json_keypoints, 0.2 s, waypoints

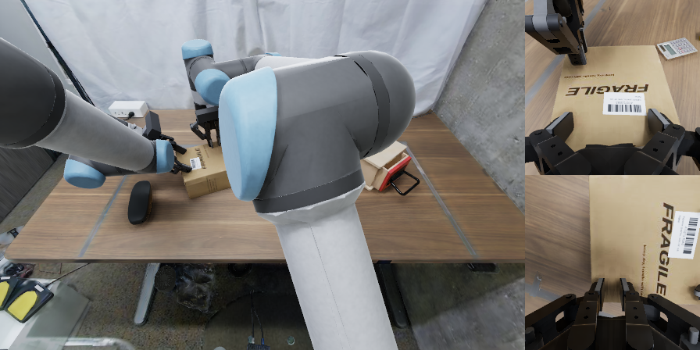R 660 183 108, -1 -1 -100, -38 92 0, 19. L 581 262 97, 25 -66 -70, -93 -36 0, 85. Camera 10 24 622, 69 0 -72, -1 -100 -1
{"right": {"points": [660.4, 183.7, 227.9, 667.2, 164.9, 107.9, 652.2, 201.0, 107.8]}, "left": {"points": [550.8, 341.5, 181.0, 532.3, 243.1, 96.6, 630.3, 280.8, 96.4]}}

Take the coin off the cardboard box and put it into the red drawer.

{"right": {"points": [659.7, 202.4, 232.6, 667.0, 184.3, 112.6, 652.2, 220.4, 112.6]}, "left": {"points": [550.9, 341.1, 181.4, 532.3, 243.0, 96.7, 630.2, 280.9, 96.4]}}
